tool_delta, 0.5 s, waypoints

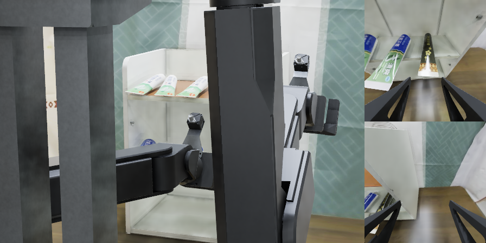R 234 239 1204, 29 35 89, 95 3 -32, 99. L 43 357 1218, 35 42 84, 92 -1 -38, 62. Camera 532, 0 20 98, 100 0 0

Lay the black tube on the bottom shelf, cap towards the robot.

R500500500500500500499 L511505522499501502501
